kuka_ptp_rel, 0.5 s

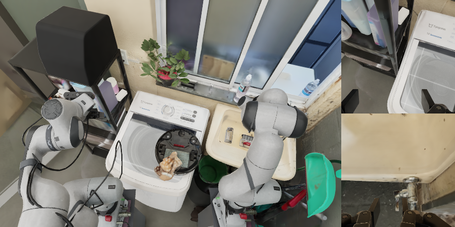R joints -4 23 -19 -128 -73 130 -38, 435 -694 306, -18 -80 -58, 98 -22 1, 34. L joints 4 -63 6 -161 3 126 7, 350 389 593, 47 1 -88, 0 -100 -1, 88. Camera -171 9 1438, 53 -1 -85, -1 -100 1

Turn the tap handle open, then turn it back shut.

R: PTP_REL {A1 2.61, A2 6.46, A3 -2.87, A4 1.86, A5 -7.82, A6 -6.47, A7 6.69}
R: GRIP(33.8)
L: GRIP(88.1)
